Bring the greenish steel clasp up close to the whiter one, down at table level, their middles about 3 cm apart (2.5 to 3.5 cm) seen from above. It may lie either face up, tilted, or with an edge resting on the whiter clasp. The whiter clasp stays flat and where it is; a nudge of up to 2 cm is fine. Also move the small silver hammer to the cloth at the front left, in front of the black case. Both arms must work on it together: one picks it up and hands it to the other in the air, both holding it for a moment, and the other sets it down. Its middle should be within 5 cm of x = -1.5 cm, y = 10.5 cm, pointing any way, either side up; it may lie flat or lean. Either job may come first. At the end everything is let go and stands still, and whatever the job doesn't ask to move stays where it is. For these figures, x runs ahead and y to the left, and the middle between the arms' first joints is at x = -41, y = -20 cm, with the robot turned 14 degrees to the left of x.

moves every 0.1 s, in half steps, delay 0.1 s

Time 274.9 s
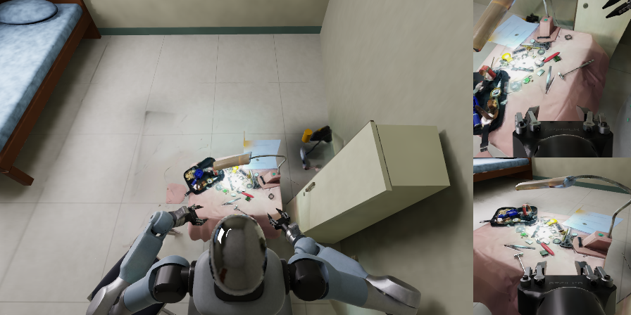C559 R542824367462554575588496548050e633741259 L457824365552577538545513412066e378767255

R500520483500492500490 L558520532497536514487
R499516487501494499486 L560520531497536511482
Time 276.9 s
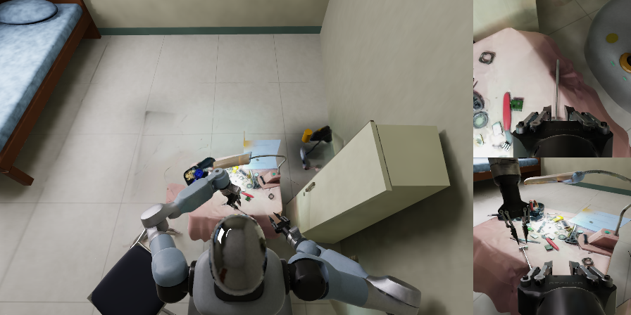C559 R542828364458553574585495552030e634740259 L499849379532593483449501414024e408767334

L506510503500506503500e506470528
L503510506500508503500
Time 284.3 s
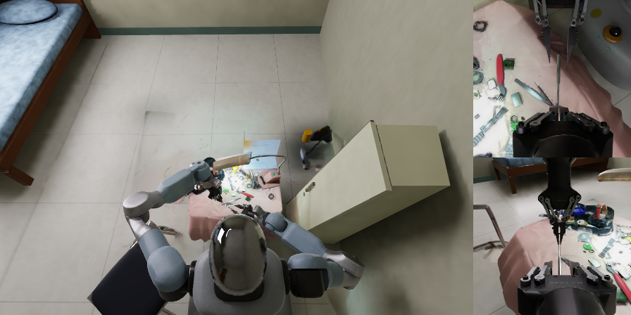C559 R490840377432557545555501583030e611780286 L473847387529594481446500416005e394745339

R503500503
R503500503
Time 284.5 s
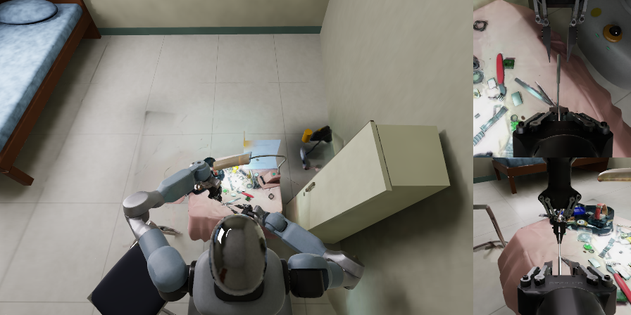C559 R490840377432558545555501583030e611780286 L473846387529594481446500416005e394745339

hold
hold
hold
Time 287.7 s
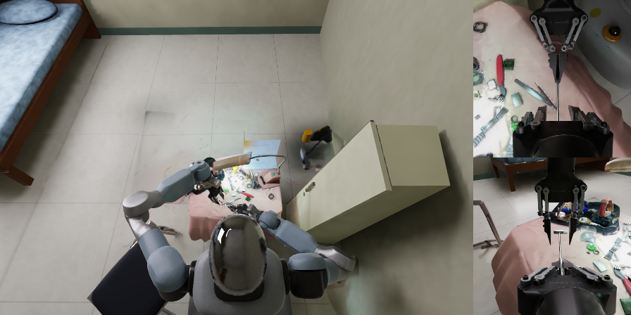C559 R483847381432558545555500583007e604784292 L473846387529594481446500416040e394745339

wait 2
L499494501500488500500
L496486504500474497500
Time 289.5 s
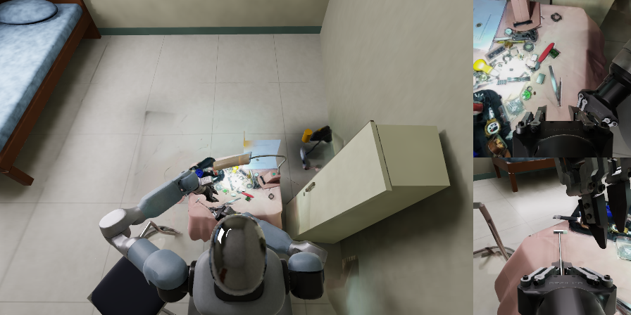C559 R454857382432558545555501583007e581795301 L470834389540591510519502402041e377744320

R493516504e496496518 L491488494501484501500
R499508501500498500520 L489486494503484503500
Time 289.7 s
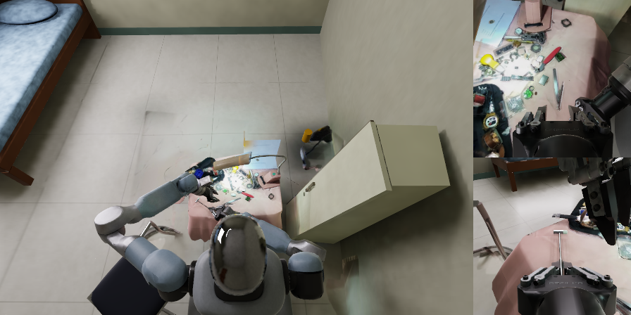C559 R453859383432558545555500583007e580795302 L470832389541590514529501404041e375737321

R501504501500500500520 L494486492499476499500e492438506
R503504500499500499516 L493488493500484500500
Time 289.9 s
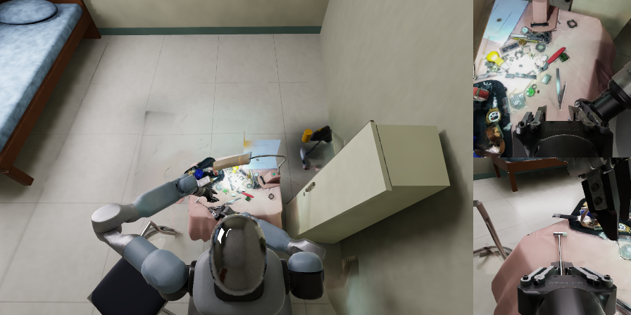C559 R453859383431557545555500584015e580795303 L469831389540590517537501407041e374732321

R503504497499500499505 L496488496500486500500
R501504499 L497490492499482499500e497470500
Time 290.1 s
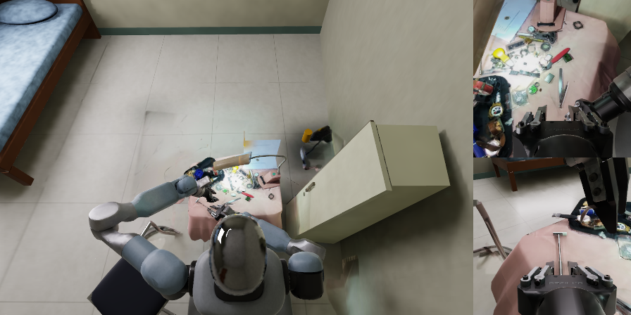C559 R453859383432558545555500583025e580795303 L469830389539590520543501410041e374728322

L497488494500482500500
L500492494500490500500
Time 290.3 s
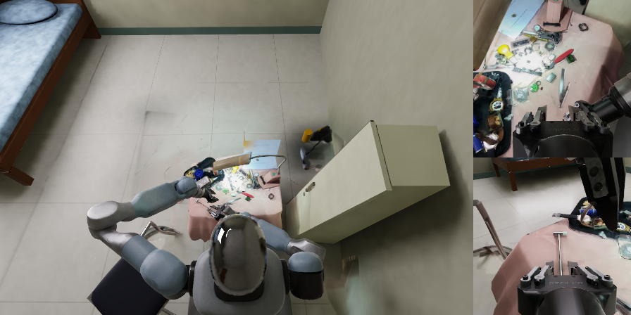C559 R453859383432558545555500583025e580795303 L468829389538590522549501413041e373725322

L499492493499492499500
L497490494500486497500e497478497
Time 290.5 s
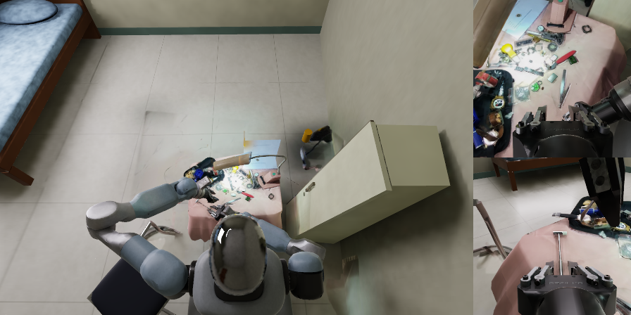C559 R453859383432558545555500583025e580795303 L468828388537590524552501415041e373724321

Re506494508 L499494496500490500500e499482501
Re506494508 L500498494
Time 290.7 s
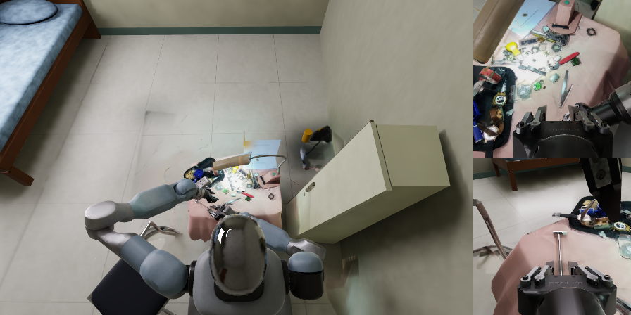C559 R453859383432558545555501584025e580794303 L468827388536590526557501418041e373722321

hold
hold
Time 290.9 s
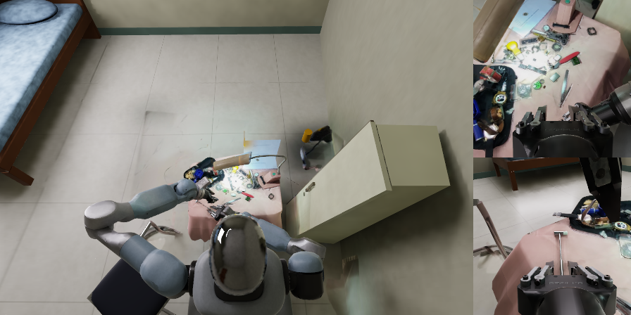C559 R453859383432558544555501584025e581794304 L467827388536590526557501418041e373722321

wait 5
R513480493501502501500 L507506501501496499500
R525460486501506501500 L513510504501490499500
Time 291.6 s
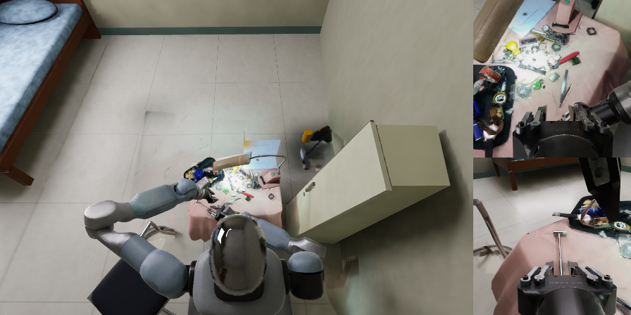C559 R454859383432558545555500583026e581794303 L468827388536590526558501418041e373722321

R538450479500508500500 L520516503501488499500
R541446476501508501500 L521516504501486499500e519490530
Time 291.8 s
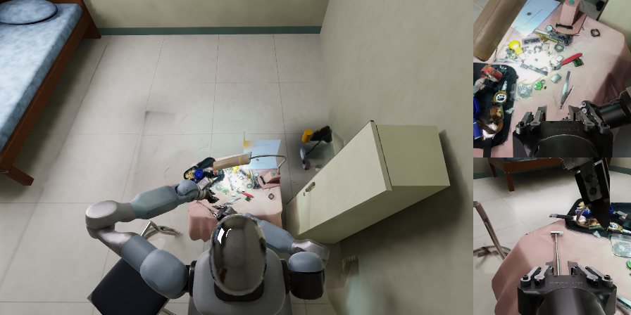C559 R458855382433558547558500582026e585793301 L469828389535589528561501421041e373723322

R534456483501506501500 L517514503499490499500e520478531
R541468481501506501500 L513514507501490501500
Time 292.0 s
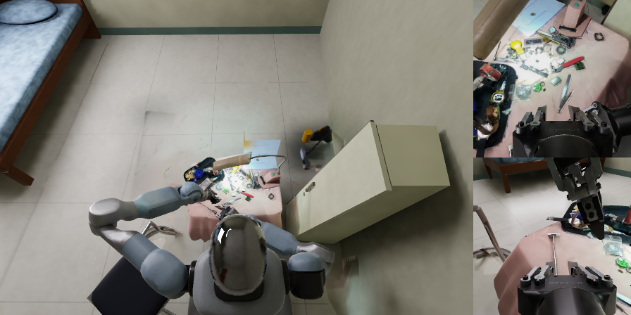C559 R462850380435558549560499580026e589792298 L471830389534589530565500424041e375723325

R555468484501508501500e552476479 L513518513503484500500
R554478486500508500500e549474484 L517520503500486500500e523496528
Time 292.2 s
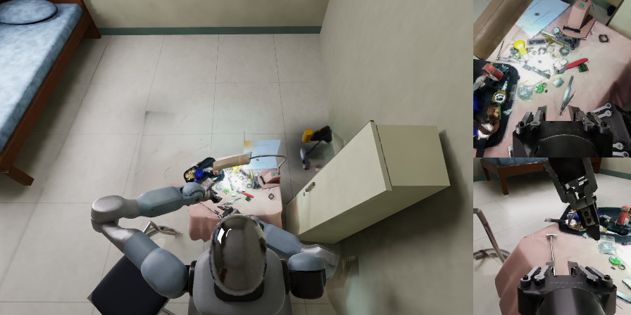C559 R467847378436557551562499578026e593791295 L472831391532589532569501427041e377722327

R548476486501506501500 L518518504500486500500e526490534
R555478481501506501500 L517518511503486500500
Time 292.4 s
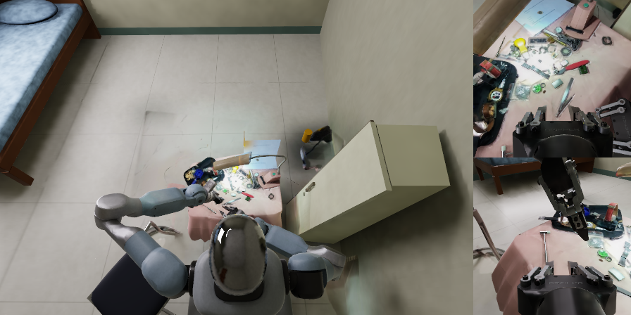C559 R473845377438557554564499577026e599788294 L475833391531589534572501431041e379722330

R557484486503508500500 L514518508501486499500
R552482487501508501500 L514520506500486500500
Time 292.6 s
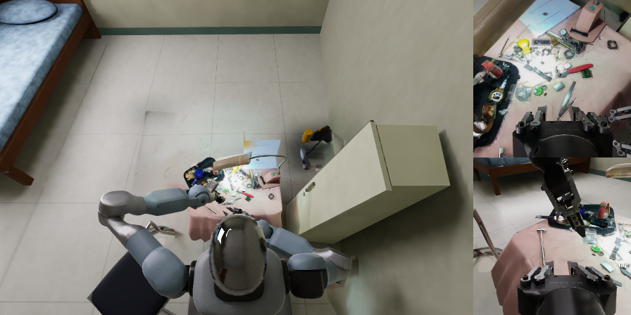C559 R479844376439557556566498575026e604785290 L476834392529589536576501435041e381723333

R558480484501508501500 L518518510501484499500e527506527
R558482490500508500500 L518518507501486499500e526502525
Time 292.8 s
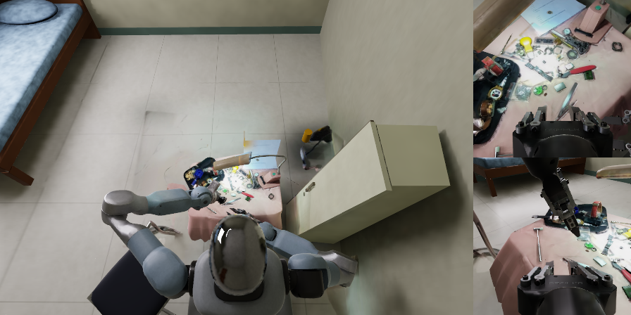C559 R485842375441556558569498573026e608782287 L478836393528588538580501439041e383724334

R554482486500506500500e542462480 L510520507501486501500
R561480487501508501500 L514520511501484499500
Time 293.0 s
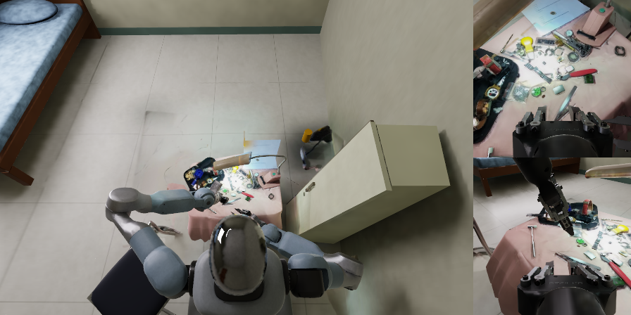C559 R491841374443556559571498571026e612779285 L479837394526588540583501444041e386725337

R555486487501506501500 L517520506501486499500
R551484486501506501500 L516518507500486500500
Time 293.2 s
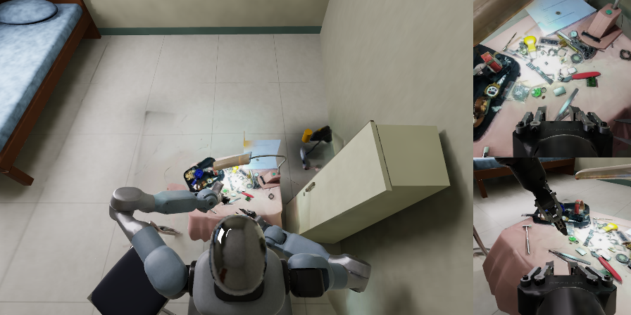C559 R498839372444556561573497569026e617774282 L481839394524588542586501448041e388727339

R561482487503508500500 L518520507500484500500
R555484487501508499500 L516518510501486499500
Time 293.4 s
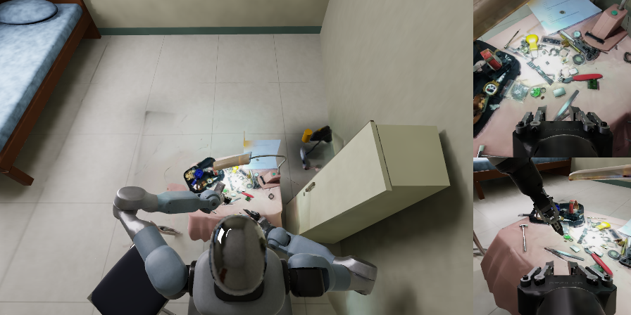C559 R504837371446555563574497567026e620770280 L482841395521588543588501453041e391729340

R554484486500508500500 L516520507501486499500
R559480486501508501500 L514522511501482499500
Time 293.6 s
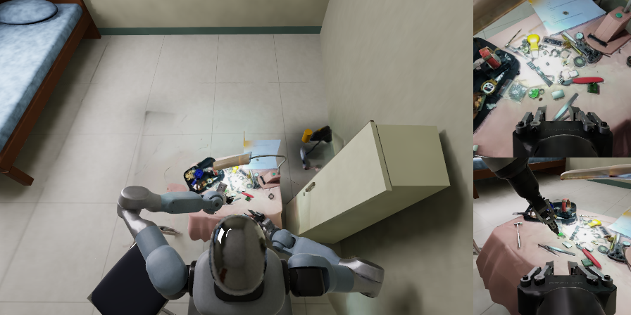C559 R510836370448555565576496564026e624765278 L484843396520587545591501458041e393732342

R555486487500506500500 L517520508501486499500
R554486486500506500500 L511520508500486500500
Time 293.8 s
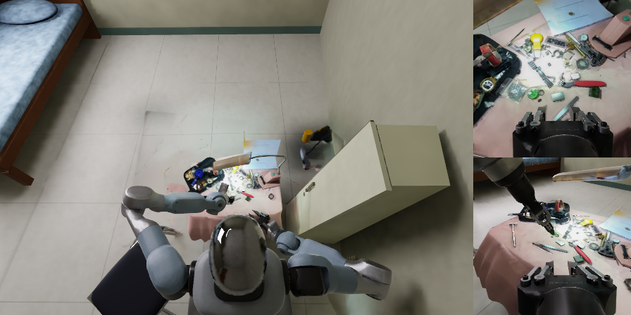C559 R516834369450555567578496562026e627760276 L486845397517587546593501463041e396734343

R561482487501508501500 L510522510500484500500
R555486487501508499500 L511518508501486499500
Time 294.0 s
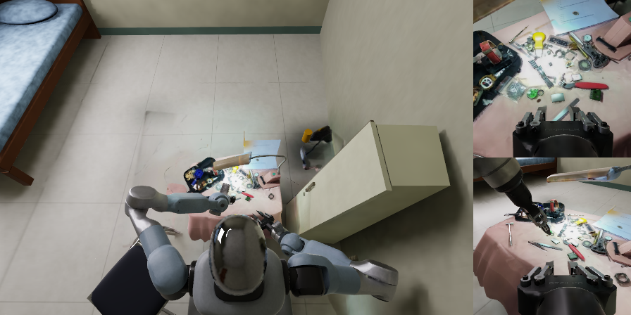C559 R522833368451554568580496560026e630754275 L487846398515587547595501468041e398737344

R549486487501506499500 L507518507501488499500e514530500
R544486487501506501500 L506516508500490500500e513528499
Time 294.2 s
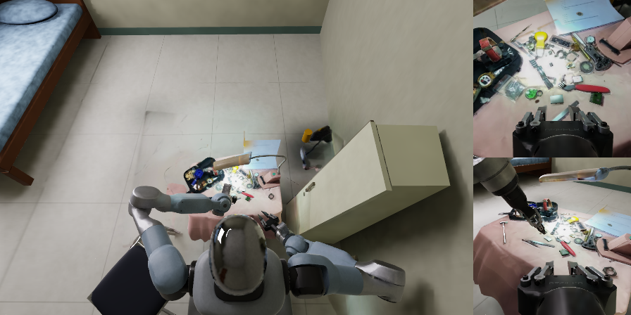C559 R528831367453554570581495558026e633748274 L488848399513587548596501472041e400739345

R542490491 L504514507500492500500
R530492490500504500500 L504510507501492499500
